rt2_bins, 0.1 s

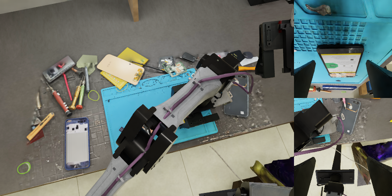R 272 -273 321, 49 0 -87, -1 -100 0, 87. L 286 -97 25, -3 14 -99, -98 -19 1, 87. Camera 50 38 809, 36 -5 -93, -13 -99 0

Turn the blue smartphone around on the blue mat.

0 128 128 128 128 128 128 0 128 128 127 128 128 128 0
